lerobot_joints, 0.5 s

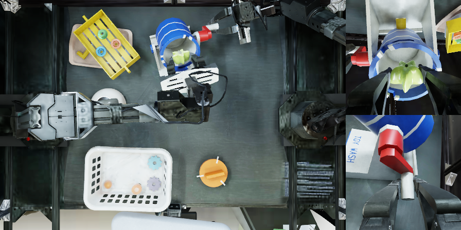R joints -64 15 26 78 57 -136, 296 -116 119, -11 86 -50, 95 25 21, 17. L joints 3 37 -35 43 97 80, 180 -16 193, 68 19 -71, -26 97 1, 41. Camera 8 16 870, 1 -1 -100, 0 -100 1
{"right_j1.pos": -63.7, "right_j2.pos": 14.8, "right_j3.pos": 26.0, "right_j4.pos": 77.8, "right_j5.pos": 56.7, "right_j6.pos": -135.9, "right_grip.pos": 28, "left_j1.pos": 3.3, "left_j2.pos": 37.3, "left_j3.pos": -34.9, "left_j4.pos": 43.3, "left_j5.pos": 97.0, "left_j6.pos": 79.8, "left_grip.pos": 69}

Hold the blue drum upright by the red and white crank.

{"right_j1.pos": -63.8, "right_j2.pos": 14.9, "right_j3.pos": 26.0, "right_j4.pos": 77.8, "right_j5.pos": 56.4, "right_j6.pos": -135.9, "right_grip.pos": 0, "left_j1.pos": 3.3, "left_j2.pos": 36.8, "left_j3.pos": -34.0, "left_j4.pos": 43.3, "left_j5.pos": 96.4, "left_j6.pos": 79.7, "left_grip.pos": 95}
